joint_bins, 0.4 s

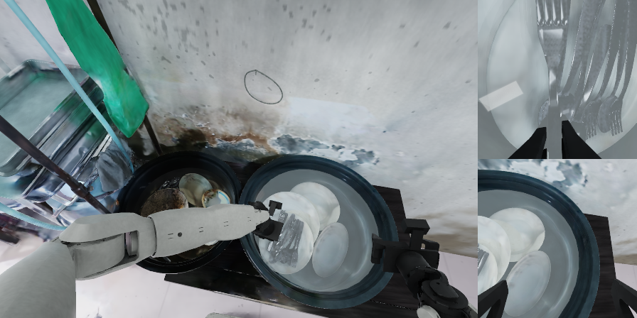R joints 35 -42 5 132 -43 -34 -36, 391 -305 1099, 78 -10 -62, 1 -99 17, 89. L joints 37 29 -85 -79 101 36 -28, 443 -20 831, 4 -36 -93, -30 -89 33, 11. Torso joints -62. Base. Head 8 55. Camera 151 67 1723, 57 8 -82, 14 -99 0

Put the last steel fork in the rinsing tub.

128 128 128 128 128 128 128 253 127 128 128 128 128 128 128 0 128 128 128 128 128 128
